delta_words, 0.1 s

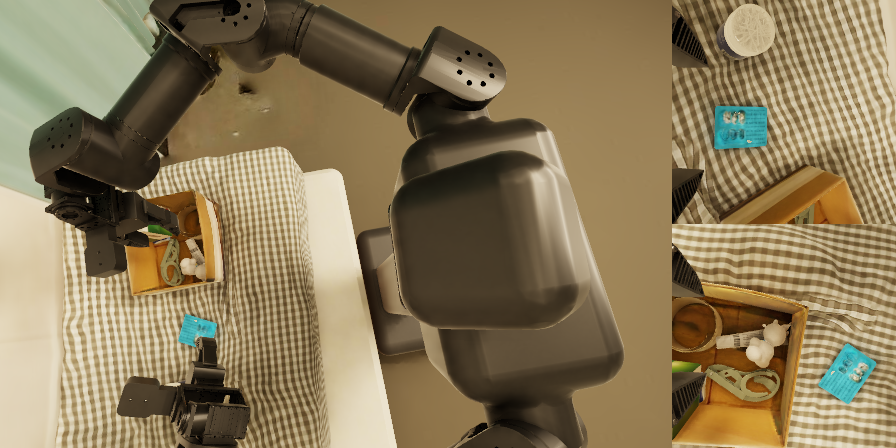R -362 736 145, 15 98 -11, -94 11 -32, 61. L -286 781 -112, -45 87 21, 25 -10 96, 81. Camera 953, 0 97 22, 100 0 0

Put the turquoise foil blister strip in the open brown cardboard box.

R right 6 up 4 away 6 tipnear 1 cw 4 open 1 L left 23 down 2 away 13 tipnear 1 tipright 3 close 1
